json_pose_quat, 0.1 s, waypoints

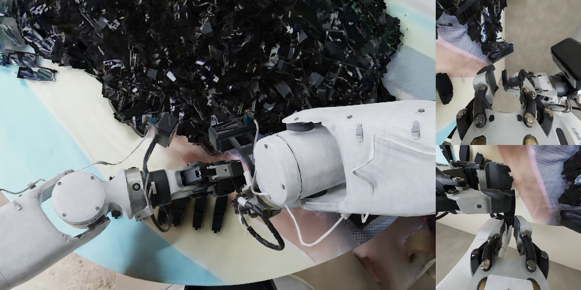R 297 -44 153, -6 20 -98, 24 -95 -21, 18. L 355 -20 151, 11 -97 -20, 5 -19 98, 44. Camera 226 22 863, 24 -3 -97, -13 -99 0
{"right": {"position": [0.297, -0.044, 0.153], "rotation": [0.103, -0.987, -0.125, 0.019], "gripper": 0.018}, "left": {"position": [0.355, -0.020, 0.151], "rotation": [0.633, 0.772, 0.056, 0.026], "gripper": 0.044}}

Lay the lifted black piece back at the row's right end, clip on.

{"right": {"position": [0.286, -0.038, 0.131], "rotation": [0.073, -0.995, -0.063, 0.014], "gripper": 0.000}, "left": {"position": [0.352, 0.010, 0.154], "rotation": [0.629, 0.775, 0.055, 0.030]}}
